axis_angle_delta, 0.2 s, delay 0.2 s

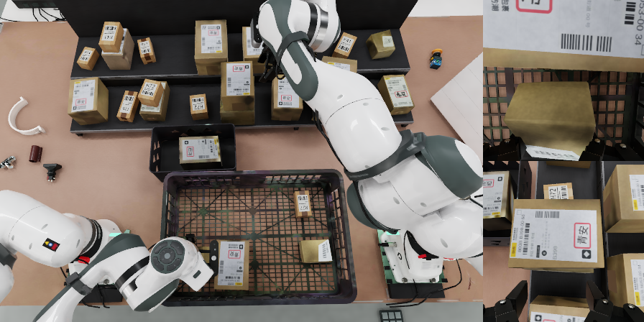R 499 -33 272, -1 34 -94, 100 3 0, 71. L -66 192 57, 0 0 -100, -100 -1 0, 61. Camera -90 32 1040, 34 0 -94, -1 -100 -1

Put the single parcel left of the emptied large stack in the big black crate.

right gripper: 7.1
left position: -0.1 0.7 -1.5; rotation: -0.01 -0.32 0.95 0.8; gripper: 2.2
